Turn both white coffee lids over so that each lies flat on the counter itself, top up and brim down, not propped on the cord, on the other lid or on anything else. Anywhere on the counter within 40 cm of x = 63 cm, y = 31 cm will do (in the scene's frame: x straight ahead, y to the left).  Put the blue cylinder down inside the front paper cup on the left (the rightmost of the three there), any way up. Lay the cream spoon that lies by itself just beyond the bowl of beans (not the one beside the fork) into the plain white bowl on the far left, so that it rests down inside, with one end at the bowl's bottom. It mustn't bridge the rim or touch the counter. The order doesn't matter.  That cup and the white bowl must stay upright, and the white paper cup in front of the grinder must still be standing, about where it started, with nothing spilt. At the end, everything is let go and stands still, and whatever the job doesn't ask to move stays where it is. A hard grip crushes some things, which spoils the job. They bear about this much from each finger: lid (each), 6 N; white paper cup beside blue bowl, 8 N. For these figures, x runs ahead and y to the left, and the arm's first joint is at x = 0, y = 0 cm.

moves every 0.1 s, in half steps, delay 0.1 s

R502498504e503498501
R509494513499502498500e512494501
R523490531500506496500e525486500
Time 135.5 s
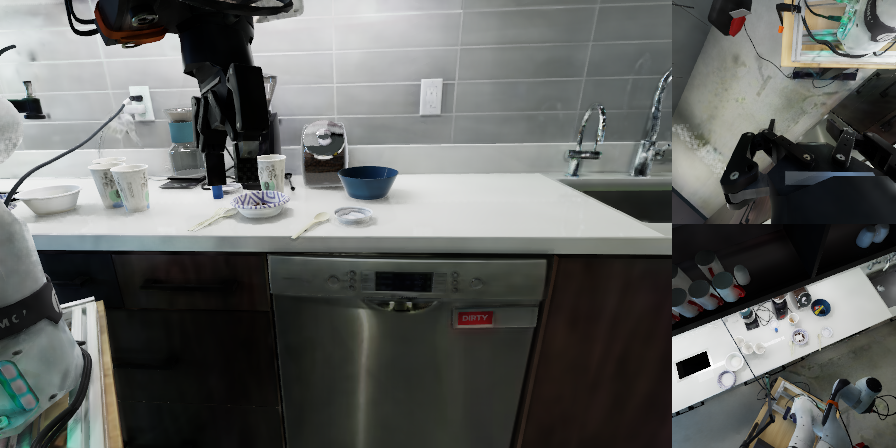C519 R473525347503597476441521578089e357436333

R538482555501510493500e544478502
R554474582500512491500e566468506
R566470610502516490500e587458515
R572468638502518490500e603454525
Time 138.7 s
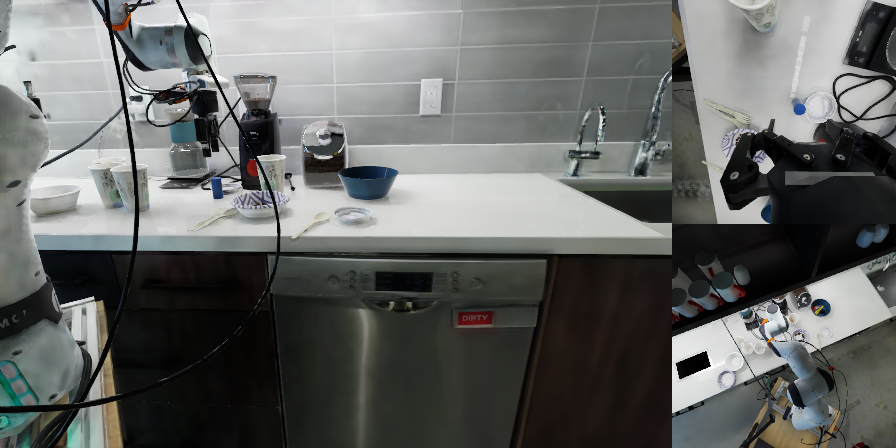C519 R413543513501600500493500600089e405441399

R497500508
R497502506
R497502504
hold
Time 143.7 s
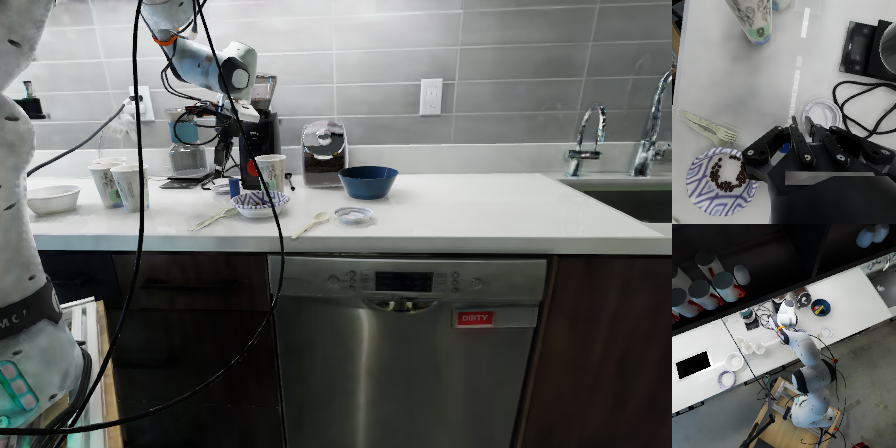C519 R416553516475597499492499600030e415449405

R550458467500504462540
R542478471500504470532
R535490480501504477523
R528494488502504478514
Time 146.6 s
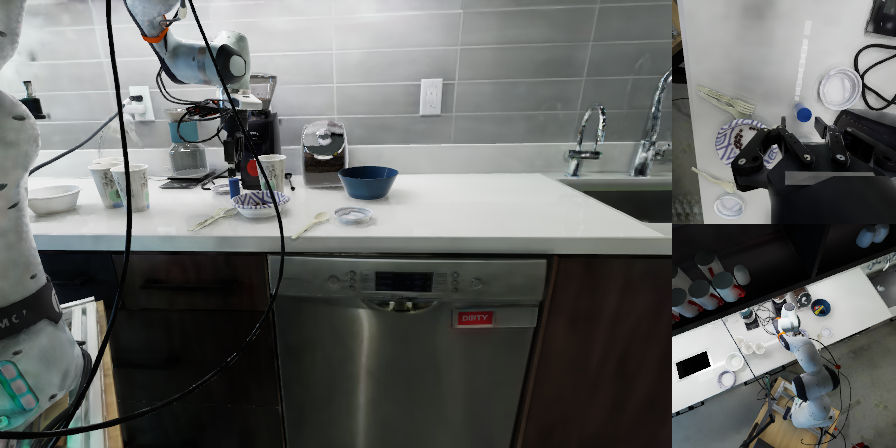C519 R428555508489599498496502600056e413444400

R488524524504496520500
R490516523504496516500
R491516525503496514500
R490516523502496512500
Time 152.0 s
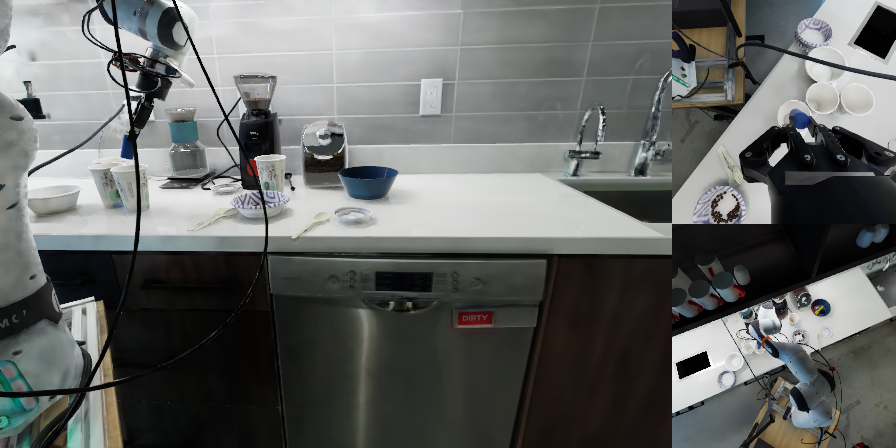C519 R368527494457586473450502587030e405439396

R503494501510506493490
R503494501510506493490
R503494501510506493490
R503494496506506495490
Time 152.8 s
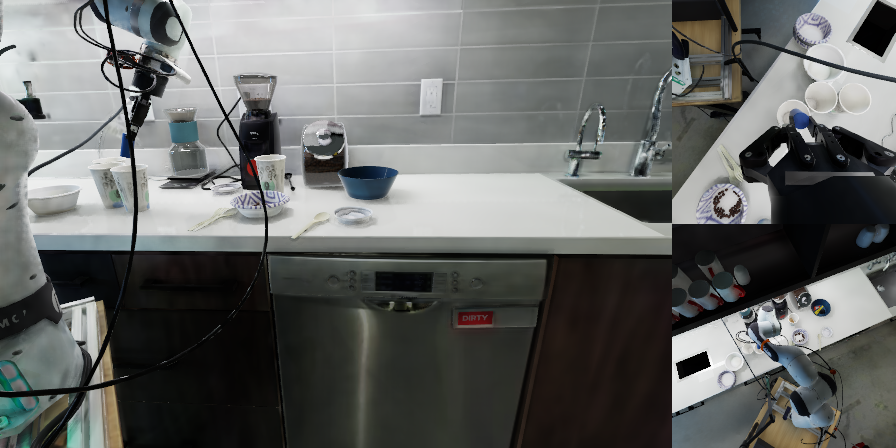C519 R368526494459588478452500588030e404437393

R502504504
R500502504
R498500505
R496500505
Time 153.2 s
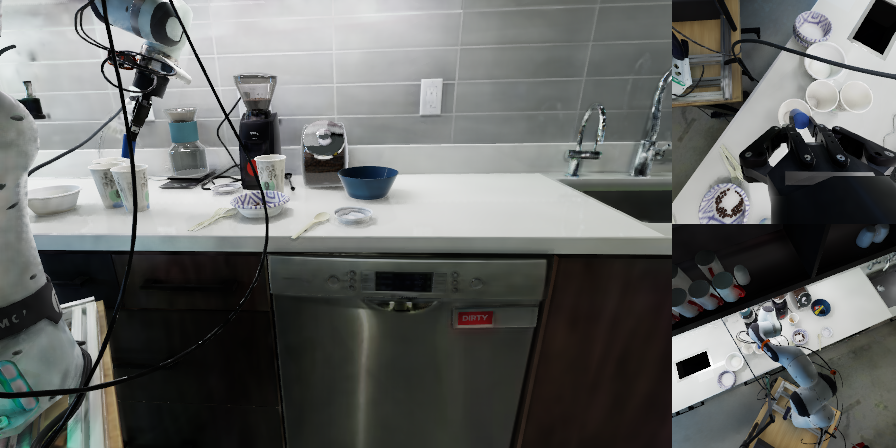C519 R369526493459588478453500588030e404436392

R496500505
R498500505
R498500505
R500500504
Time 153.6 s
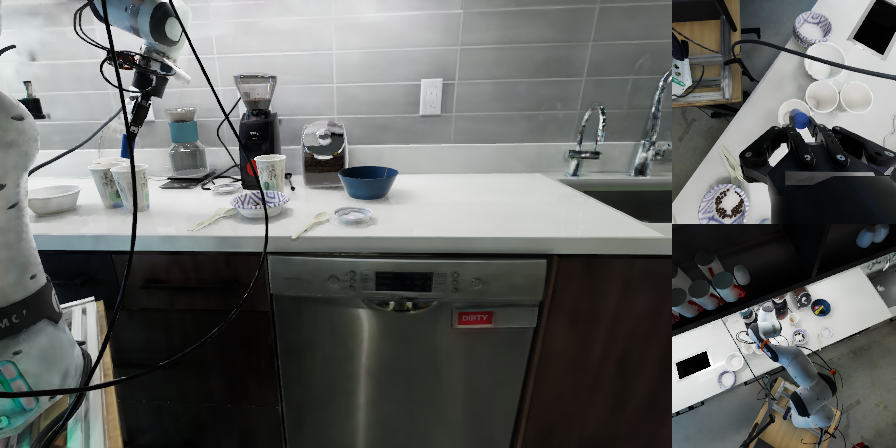C519 R368526493459588478452500588030e403437392

R500500504
R500500504
R500500504
R500500504
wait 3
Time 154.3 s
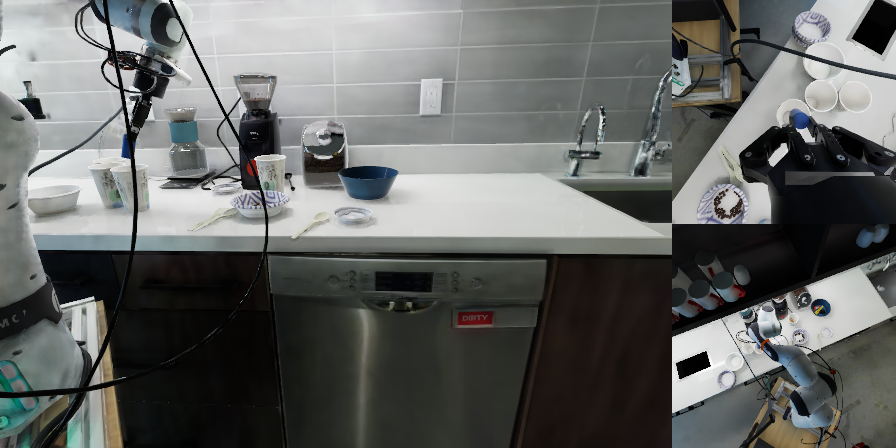C519 R368526494458588478453500588030e404437393

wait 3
R487524489504500491490
R475552482507500483490
R475556479509500482490
R483576477509500482490
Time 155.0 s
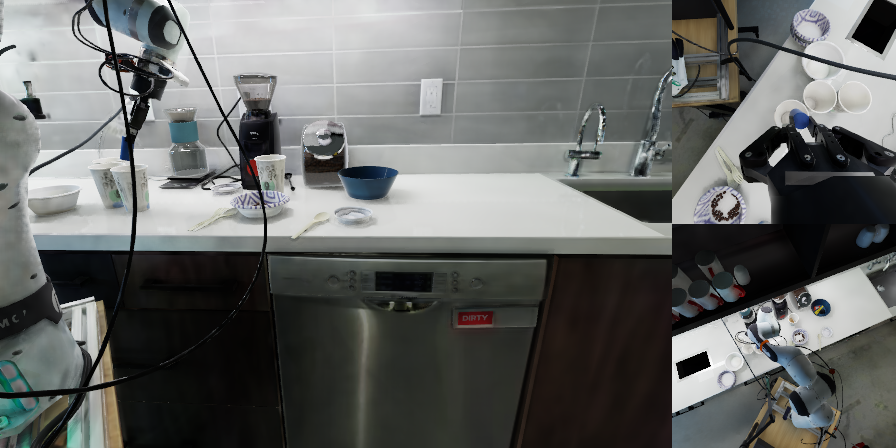C519 R366529495460589479453500588030e403437393

R497578477508500485490
R509572479506500486490
R513566482505500488490
R513558486505500488490
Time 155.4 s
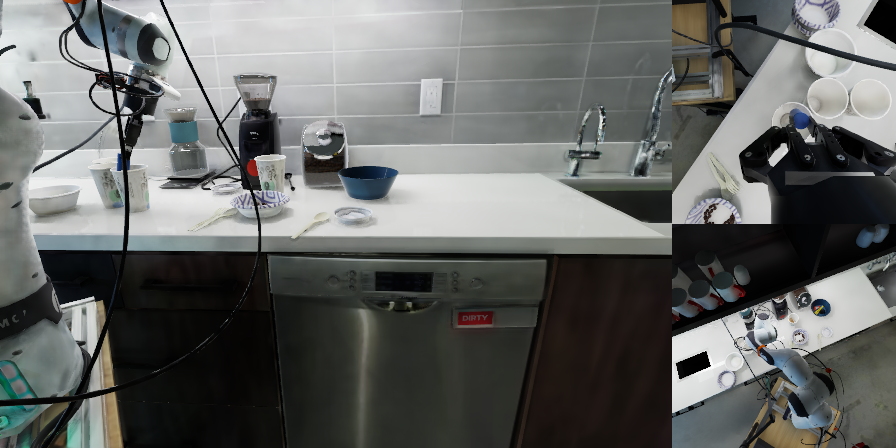C519 R363539493464591481453500588030e401437394

R511554490506500490490
R509548491504498491490
R509542491504498491490
R510536493504498491490
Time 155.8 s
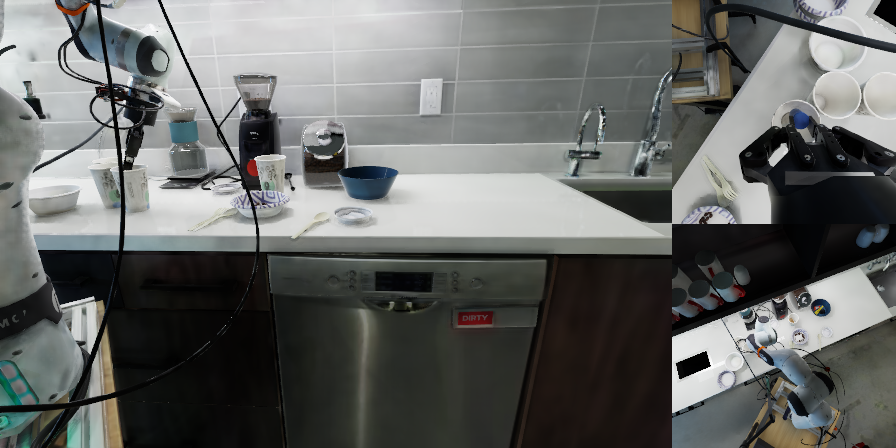C519 R363546492465592481453500588030e401438395

R510530493505498493490
R510528493503500494490
R511528492503500494490
R512530494503498494490
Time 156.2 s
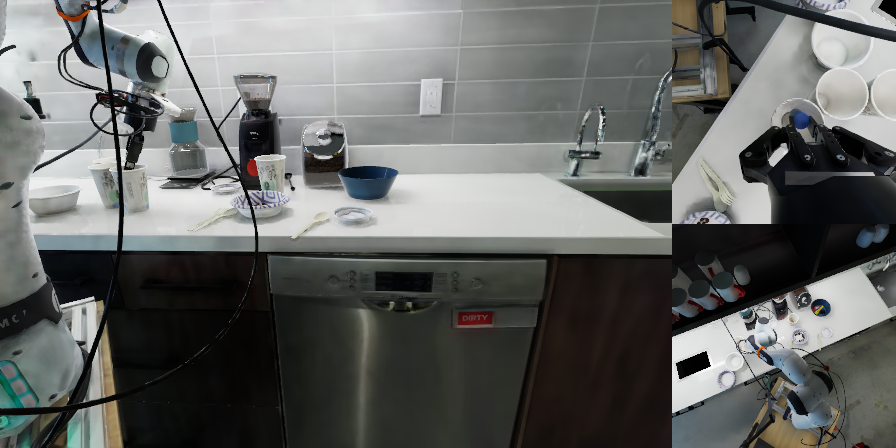C519 R363548492465592482453500588030e402438395

R512524494503498494490
R512520494503498494490
R512514494503498494490
R512512494503498494490
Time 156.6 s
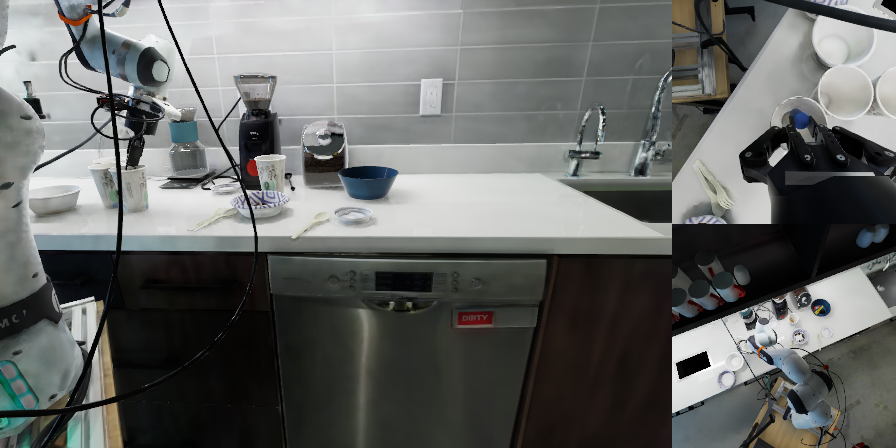C519 R362550492465592482453500589030e402439396

R512510494503498494490
R512510494503498494490
R510508493503498494490
R508504494
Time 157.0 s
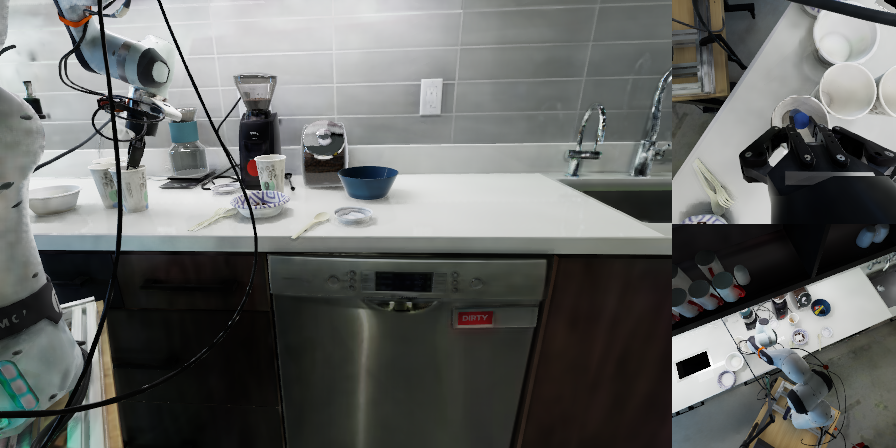C519 R363552492467593482453500588030e402439396

R505500493
R503496494
R502494495
R501494497
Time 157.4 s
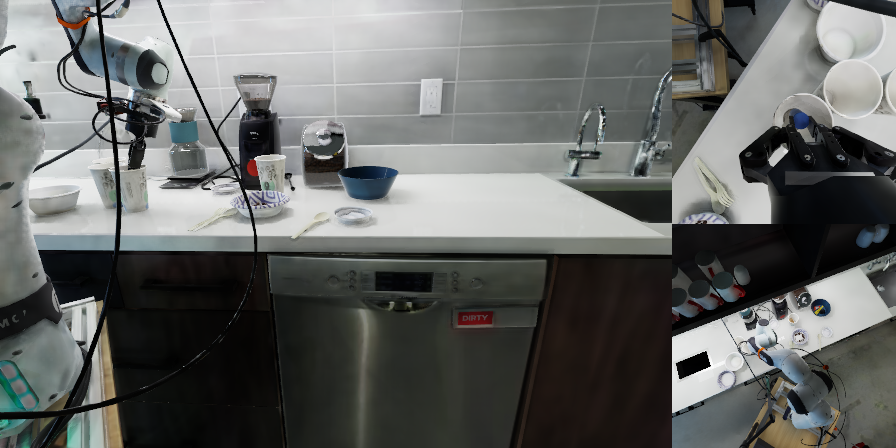C519 R364552491468593483453500588030e402439396

R502496499
hold
hold
hold
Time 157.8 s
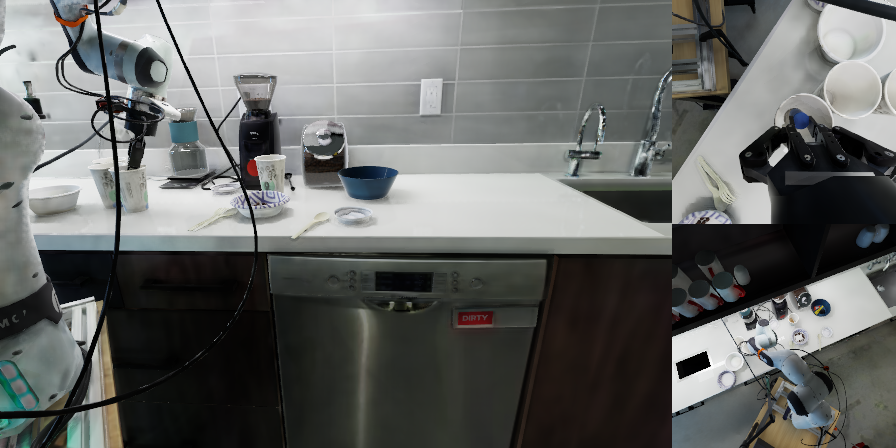C519 R364552491469593483453500588030e401438395

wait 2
R498500501500500500514
R498500501500500500508
R498500501500500500508
hold
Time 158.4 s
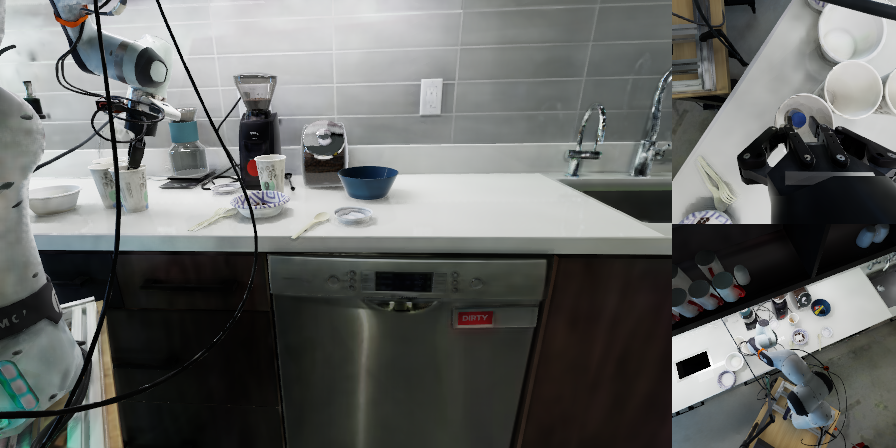C519 R364552491469593483452500588037e401438395

hold
hold
hold
hold
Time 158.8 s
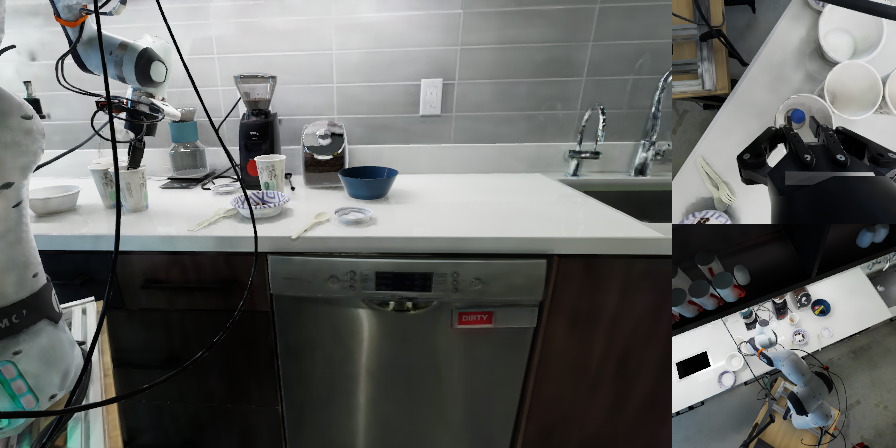C519 R364552491469593483452500588037e401438395

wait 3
R502480504
R507460505
R517414511500500500489
R528374515498500501489
R526390507496500502492
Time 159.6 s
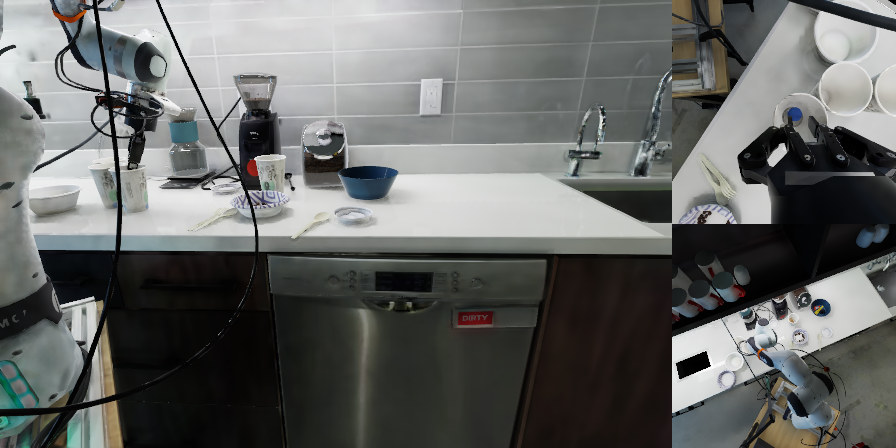C519 R365547493469594485453499588030e401437393

R519422501
R508464494495500503500
R500490491493498504500
R500498491491498505500
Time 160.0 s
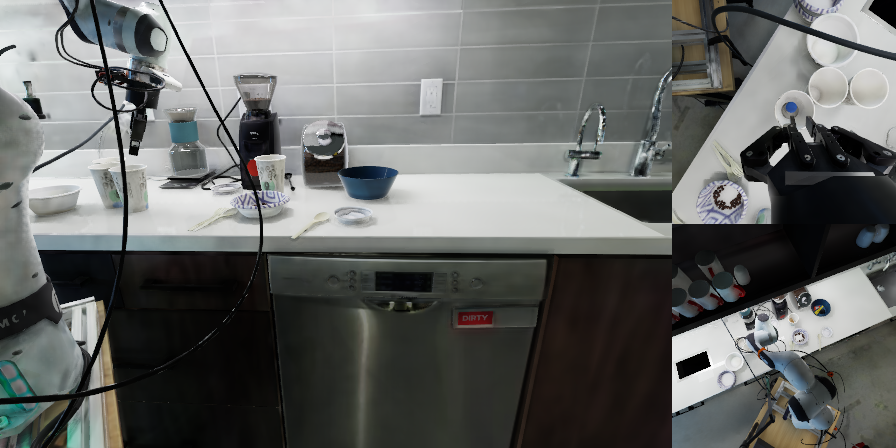C519 R368535494470594486453498588026e400435390

R498498492493498504500
R499498498496498505500
R499496503
R497498504
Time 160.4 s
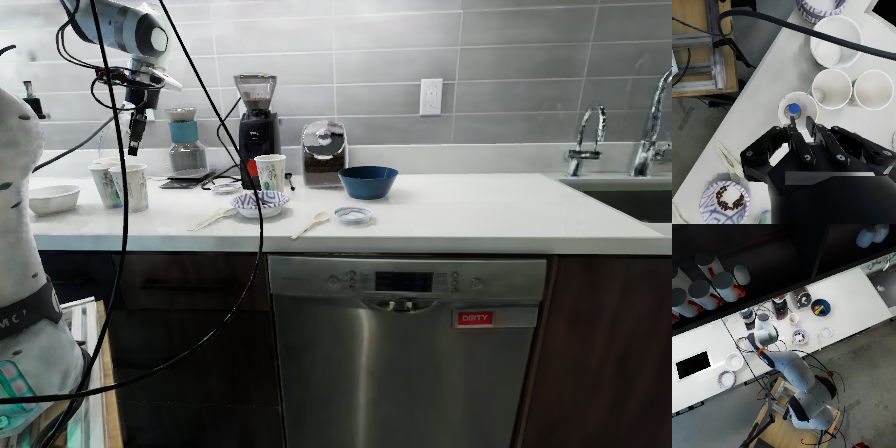C519 R368535493470594483453500588026e400435390

R496498505
R495498503
R494498501
R496498500
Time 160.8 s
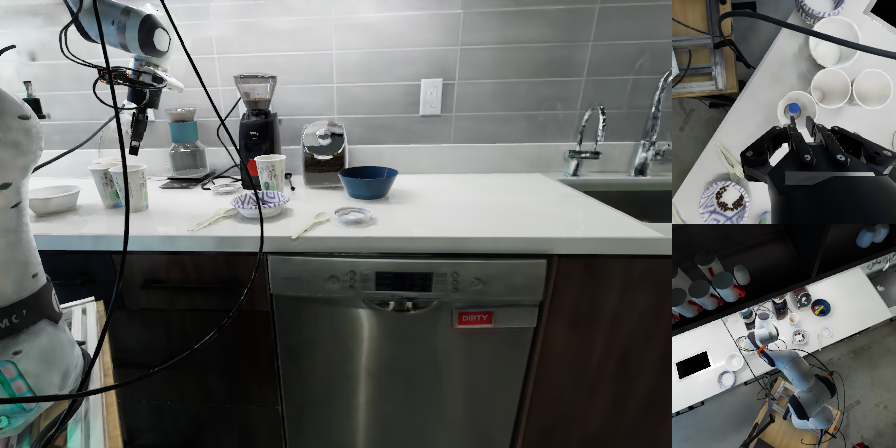C519 R368535493469594483453500588026e401435391

R497500499
R499500498
hold
hold
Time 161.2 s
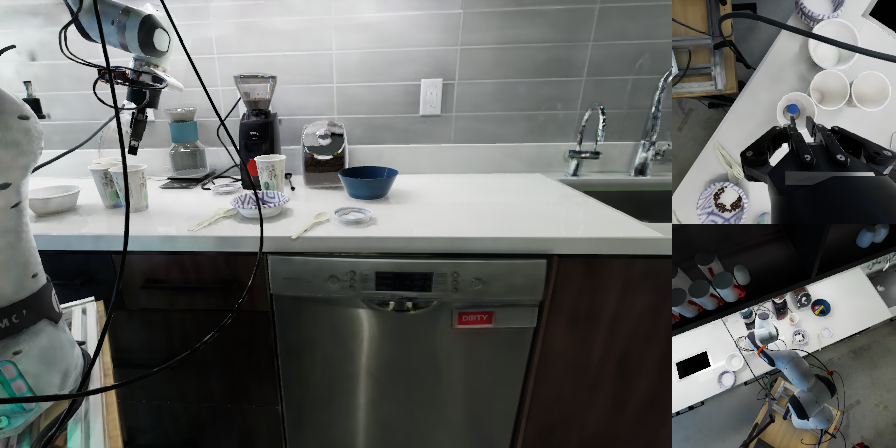C519 R368535493468593483452500588026e401436391

R498500501500502500500e500500500
R491500505500508504500e500500500
R483498511500516509500e501500502
R474498523500528513500e501502502
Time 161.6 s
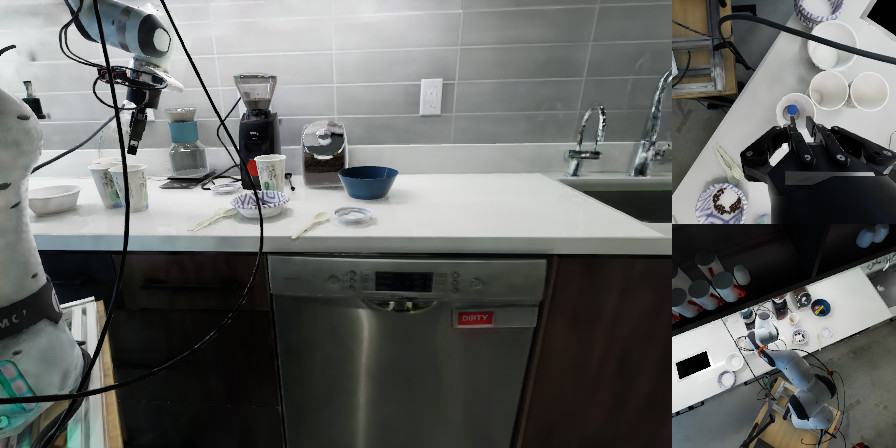C519 R366535494466592483454499589026e401436391

R468498535500538518500e502502504
R465498550500550522500e502502504
R464496560498562526500e503502505
R470496568495572530500e504502503
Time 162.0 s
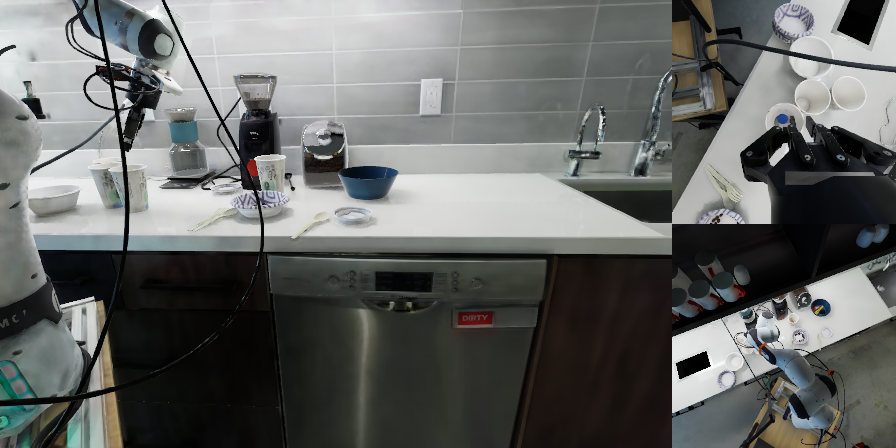C519 R360532499451587490472494596026e402436392

R479494576492580531500e504502503
R493494581488588533500e503500501
R506494585483594536500e502500499
R525496586477600539500e502500499
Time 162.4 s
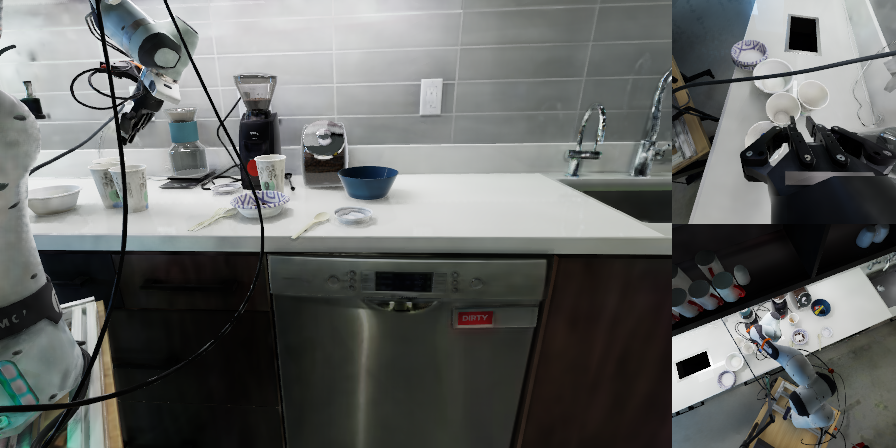C519 R356529510436576507506496600026e403437393

R545502587474606541500e502500499
R566508583469610544500e502500499
R585518575462612545500e502500499
R602530562459612546500e500500500
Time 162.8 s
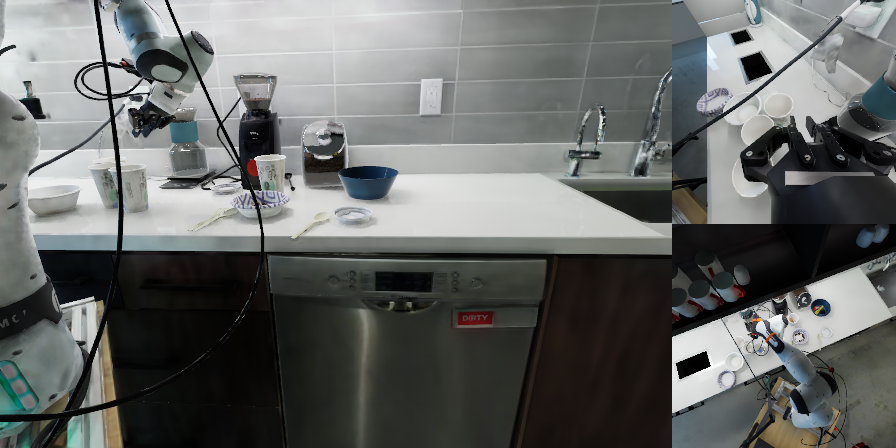C519 R362526526429559538557518580026e405438394

R616542550455612548500e500500500
R628554532452612550500e500500500
R635566513450612551500e500500500
R636576492448610552500e500500500
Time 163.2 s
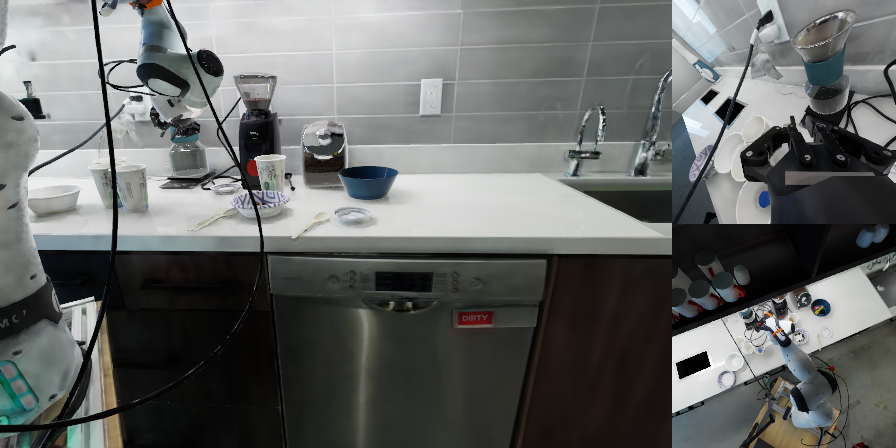C519 R379531535442551563580550534026e406439395

R635584472448606552500e500500500
R629590453449602549500e500500500
R620594440451596548500e500500500
R608594425452590546500e499500498
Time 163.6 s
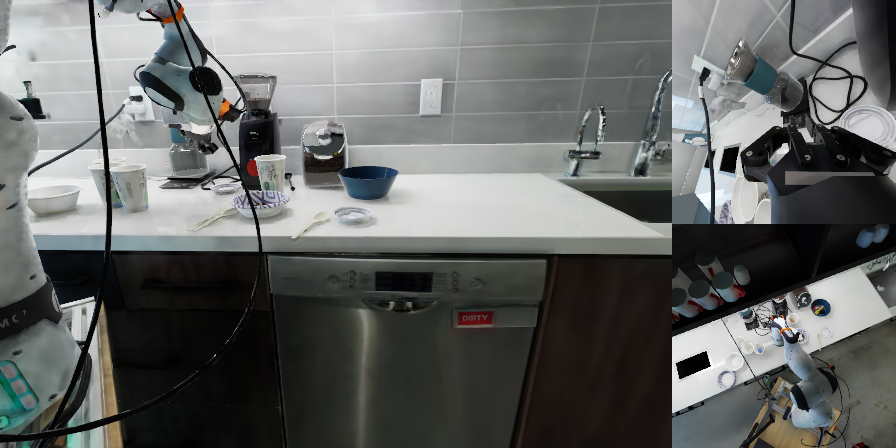C519 R397542533463553576566573481026e407439396

R594592417454584542500e499500498
R581586413457578538500e499498498
R567578413461570534500e497498499
R555568415466562529500e496498497
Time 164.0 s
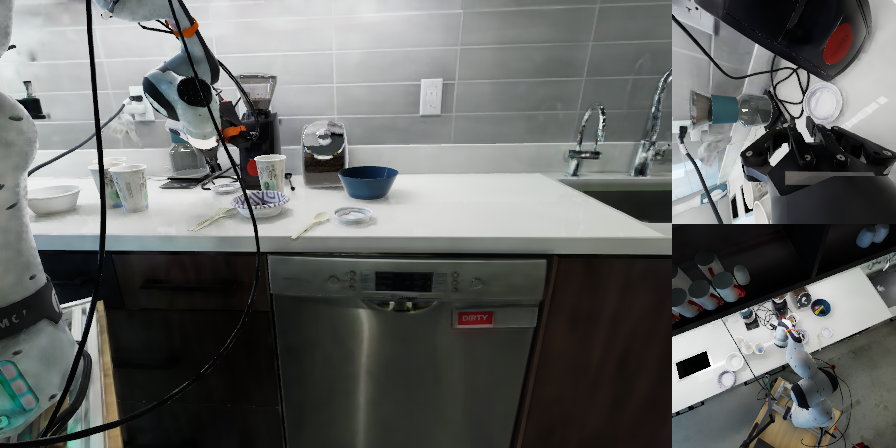C519 R408552525479561577538577449026e408440397

R545558422470552525500e496498497
R534548432474540518500e495496496
R527536443479528511500e495496496
R520524456485518506500e493496495
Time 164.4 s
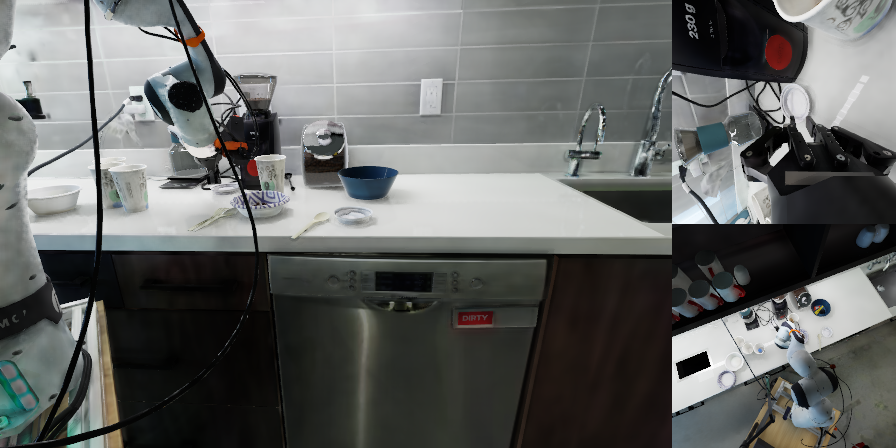C519 R413559518487567573514574435026e409440397

R515516463489512501500
R515512468490508498500
R513512468490506498500
R511512469489506497500
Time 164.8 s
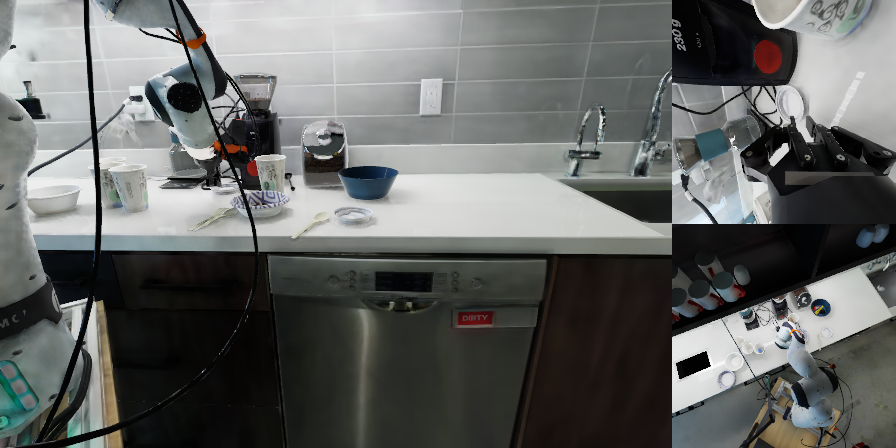C519 R414560517488568573510574433026e409441397

R511512469491506496500
R508508473492504497500
R504502482
R501496488
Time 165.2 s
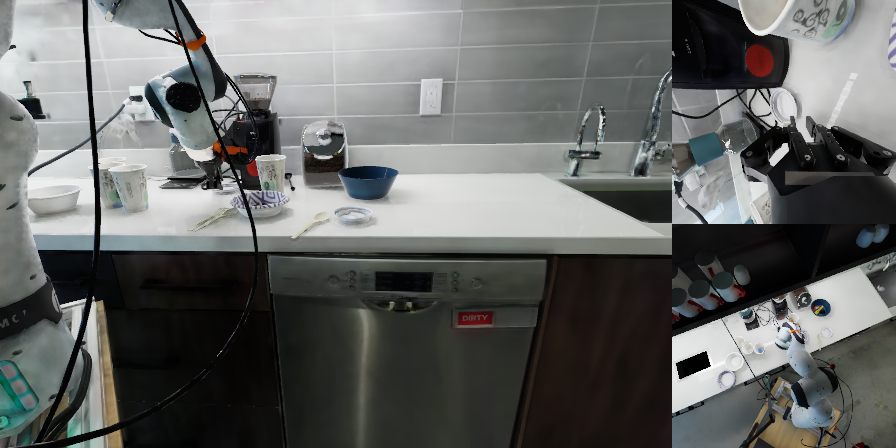C519 R415562514490570570508571430026e408440397

R499492494
R498492496
R499494498
hold
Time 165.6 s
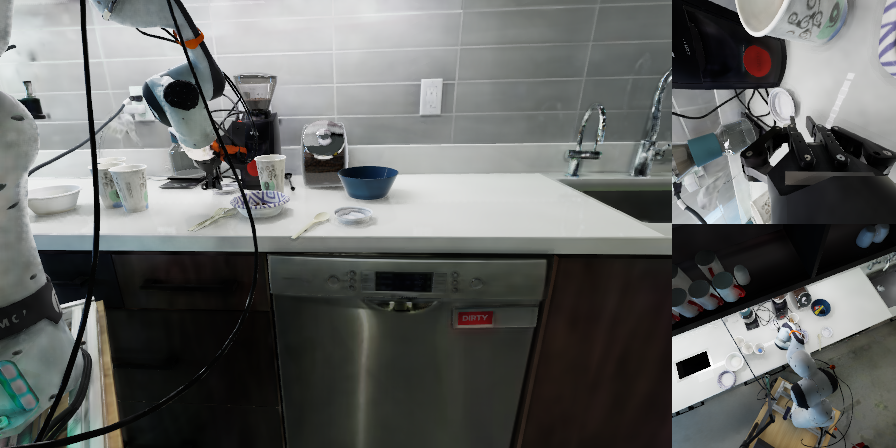C519 R415562513491571570508570429026e408440396

hold
hold
hold
hold
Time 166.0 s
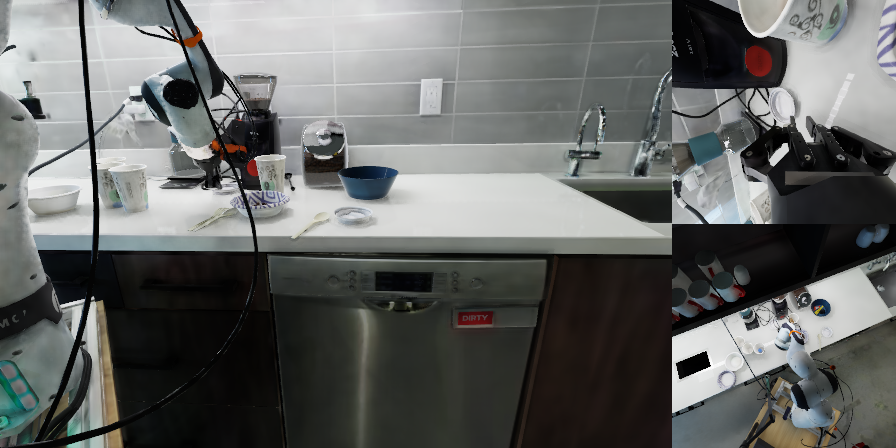C519 R415562512491571570509570429026e408440396

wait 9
R500504509
R500508513
R500512518
R500516522
R501516527
R501516531
R502516533
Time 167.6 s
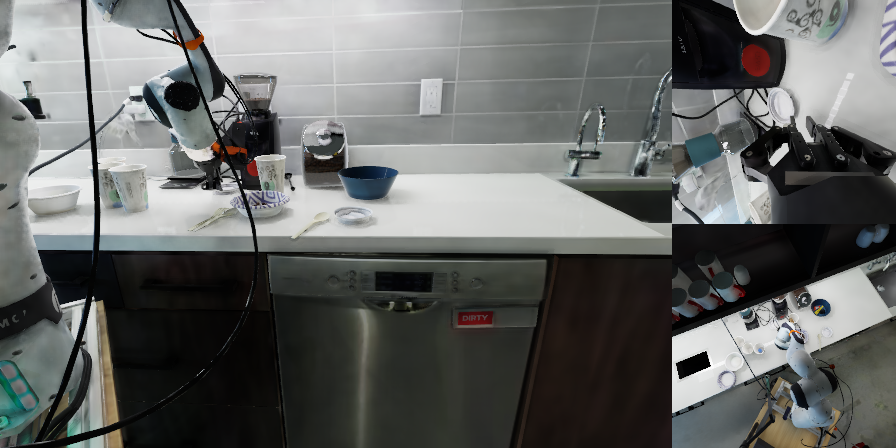C519 R415563513491571569508570429026e408441398

R502516533
R503518532
R503518532
R503518532
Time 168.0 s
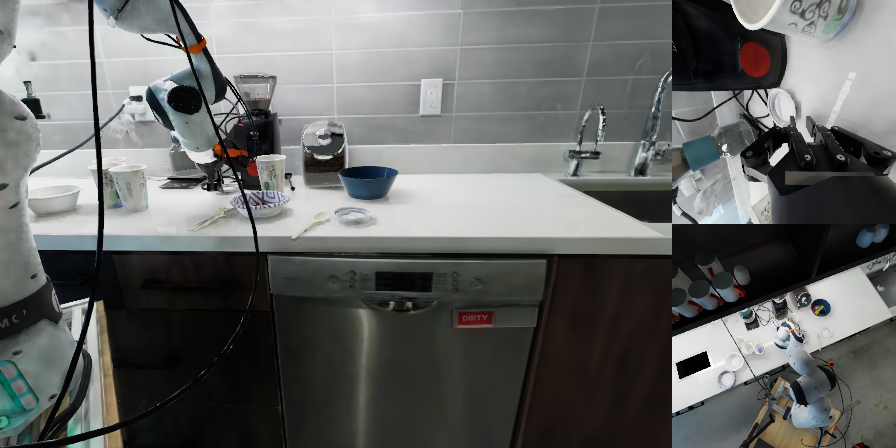C519 R415565516490571570508570429026e408442400

R503516532
R503516532
R504516529
R503516528
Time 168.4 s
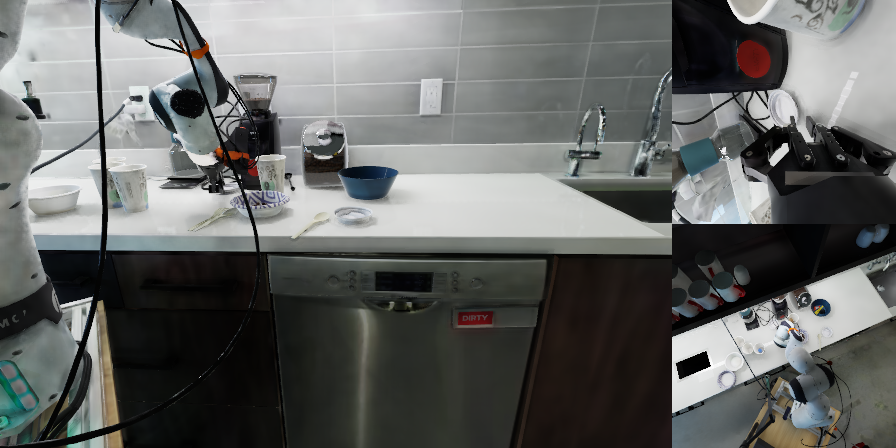C519 R415566518490571570507570429026e409444402

R504518525
R502516521
R503514519
R504512516
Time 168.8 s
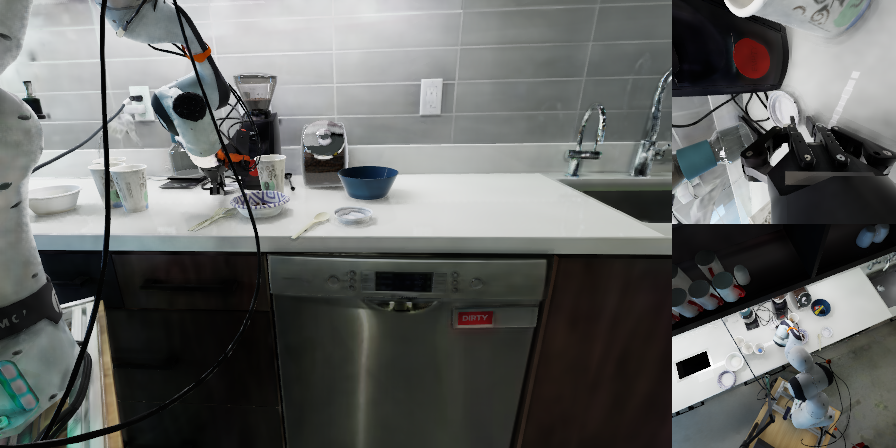C519 R415568520490571570507570429026e409446404

R505510513
R505510513
R504510512
R502510512
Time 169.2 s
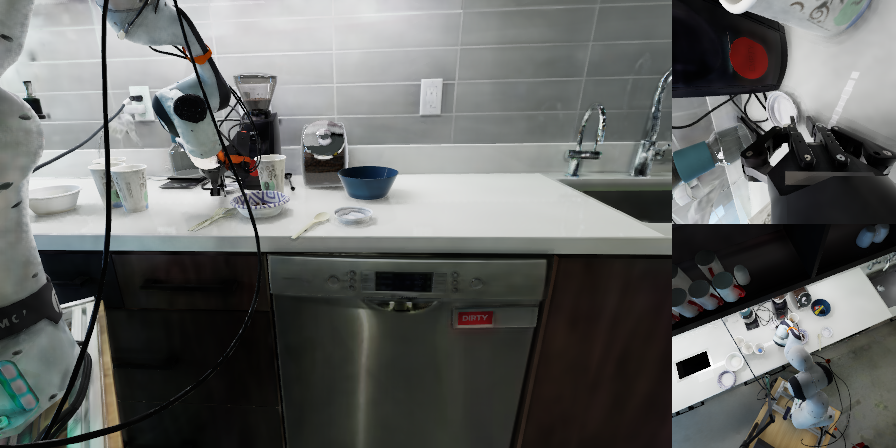C519 R415569520490571569507570429026e409446405

R502512512
R502512512
R502512512
R502512512
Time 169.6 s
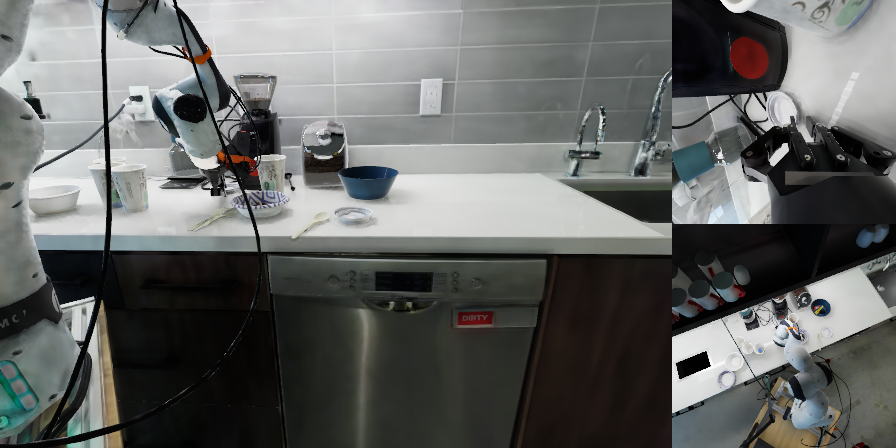C519 R415569520490571569508570429026e409447405

R502512512
R503512510
R500500500
R500500500
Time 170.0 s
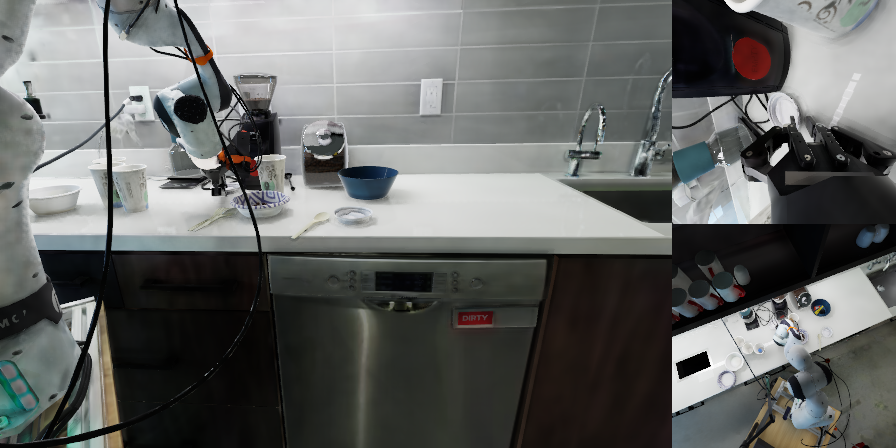C519 R415569521491571570508571430026e409447405

hold
hold
R500500500
R501498502
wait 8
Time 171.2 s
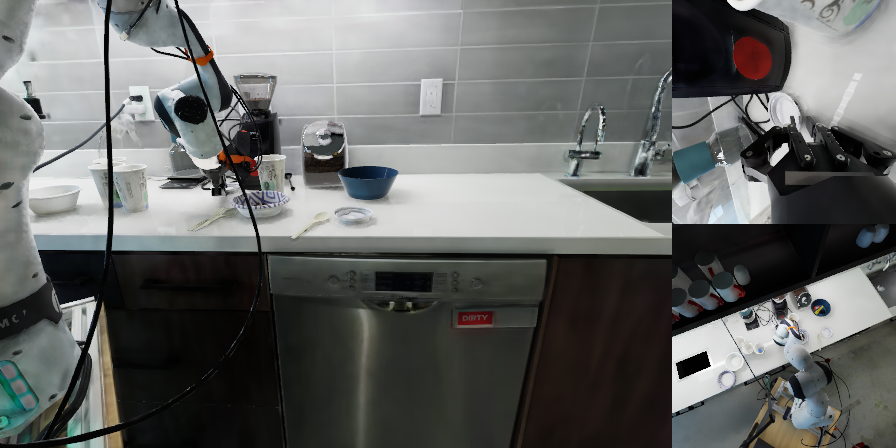C519 R415569522490571570508571430026e409447405

hold
hold
R500500500499500498481
R500500500499500498481
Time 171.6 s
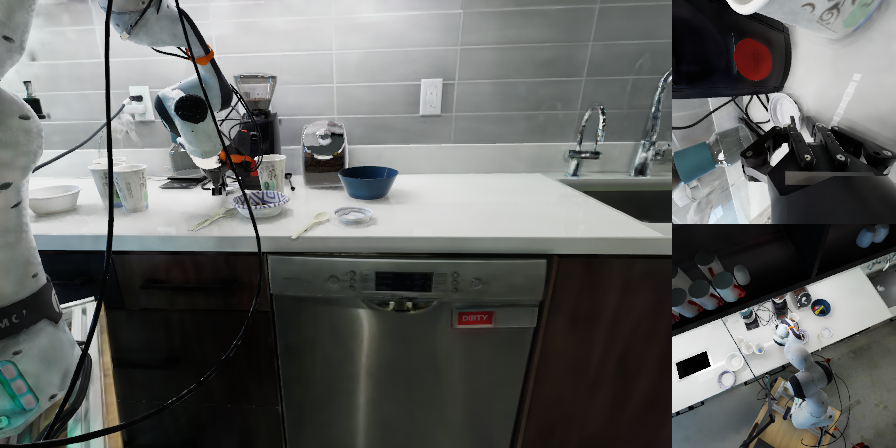C519 R415569522491571570508571430025e409447405

R500500500500500500484
R498502501500500500494
hold
hold
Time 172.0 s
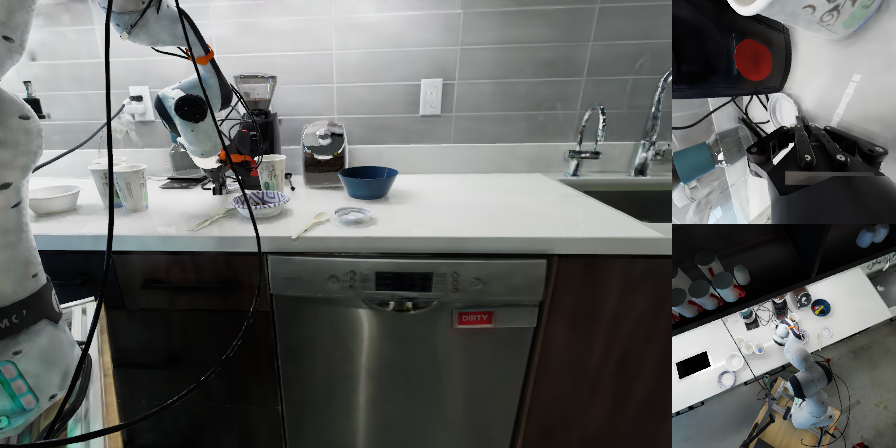C519 R415569522491571570509570430007e409447405

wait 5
R502474499
R504450498
R505414479
R506382456
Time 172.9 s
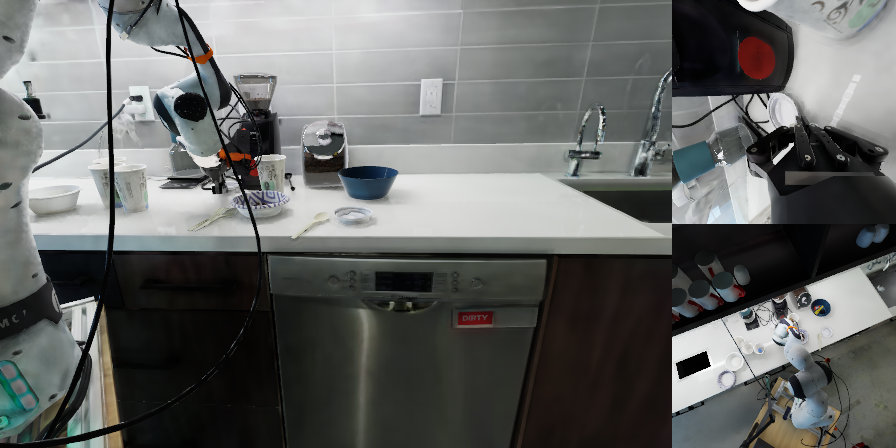C519 R415566523491571569510570429007e410446404

R507398453
R504428453
R499466455
R494492463
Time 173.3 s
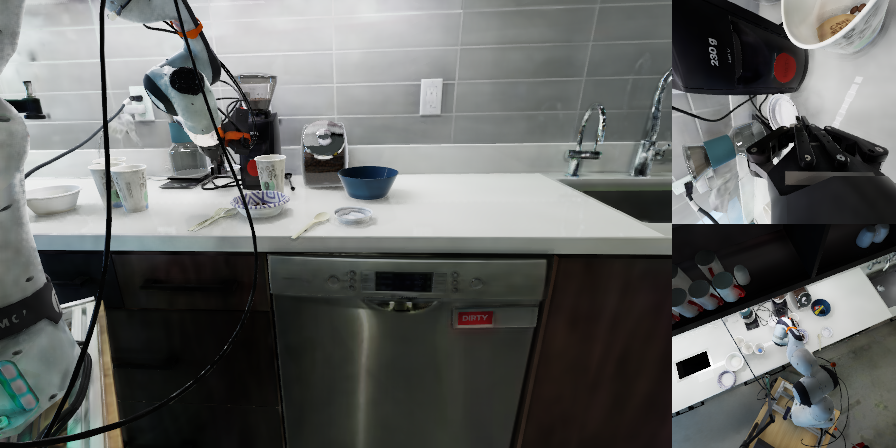C519 R417553521492570571510571431007e411441398

R493500470
R493498474
R496492480
R498488488
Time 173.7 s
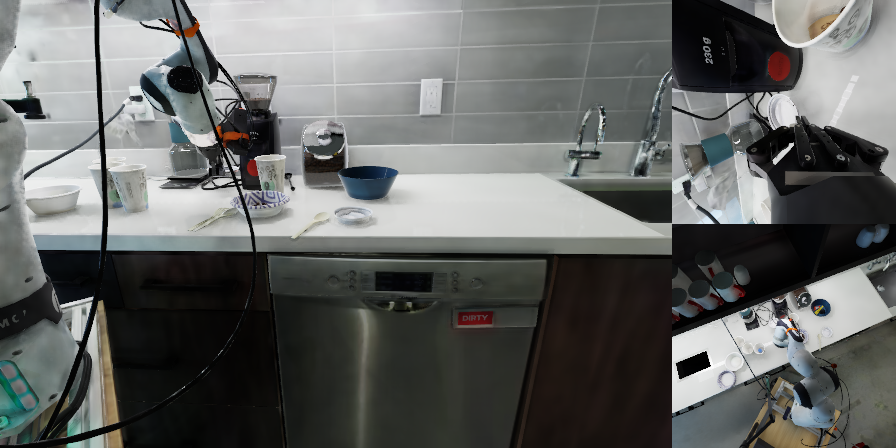C519 R416555518491571570509570429007e411440396

R497488495
R497492499
R497498504
R498502505
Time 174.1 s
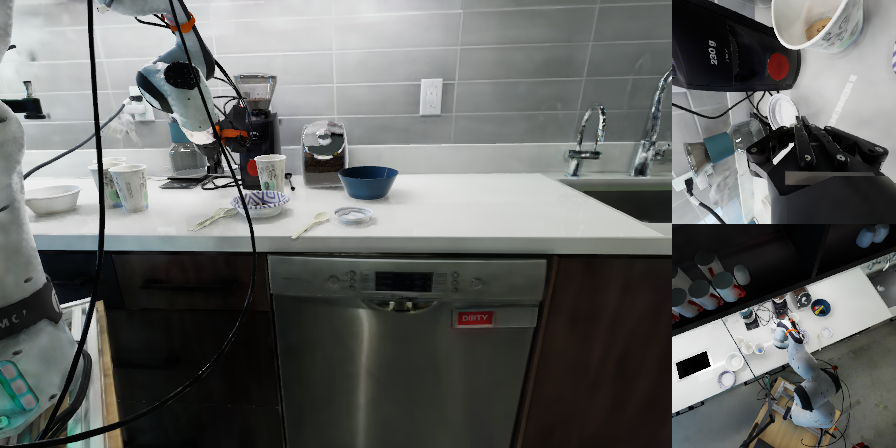C519 R416553516492571570509570429007e410439394

R498504505
R500504504
R502504504
R502504504
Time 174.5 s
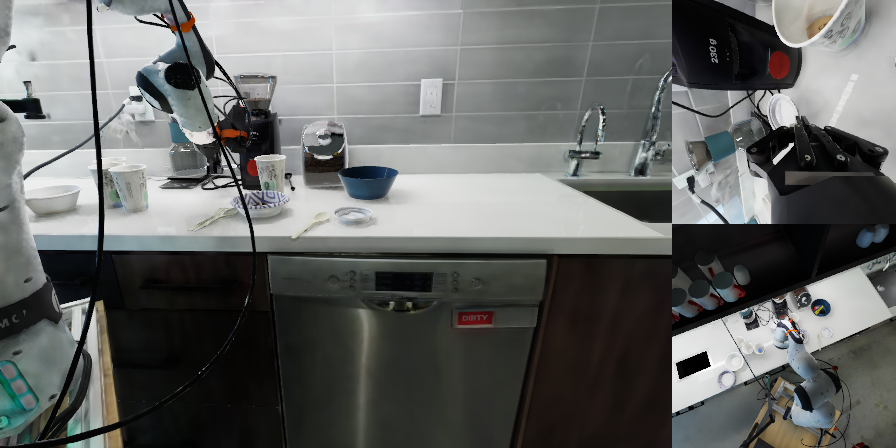C519 R416553516491571570509571430007e410439394

R502504504
R502504504
R502504504
R502504504
R502504504
R502504504
R502502504
R503502505
R503500505
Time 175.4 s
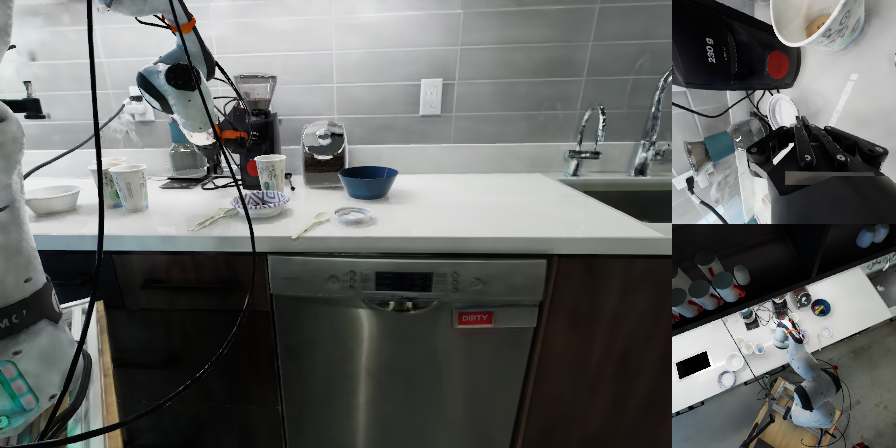C519 R416554516491571570508570429007e410439394

R503498505
R500498504
R500498504
hold
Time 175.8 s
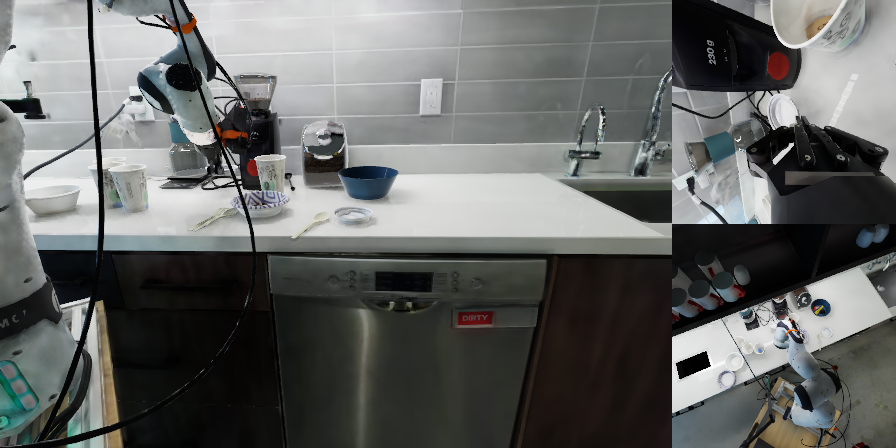C519 R416553517491571570508571430007e410439394

hold
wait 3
R508492471504500500500
R517484446509500500500
R524474417513500502500
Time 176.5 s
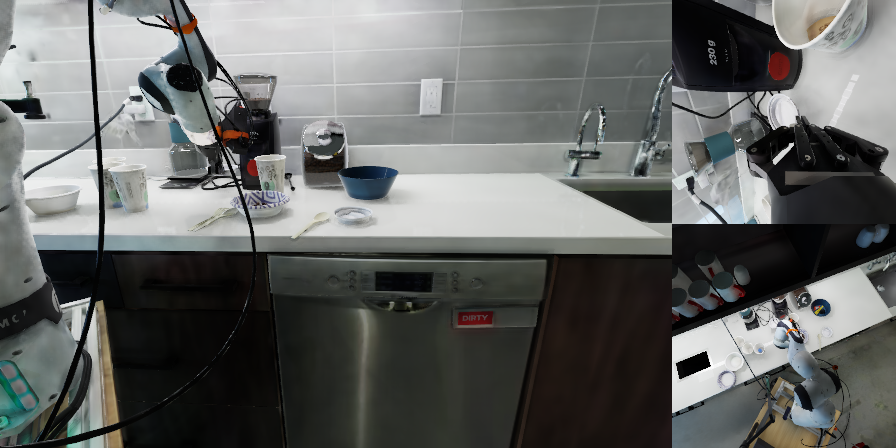C519 R417554517491570570509571430007e410439394

R523468418512500501500
R521458406514502502500
R519454398516502501500
R522452387517502502500
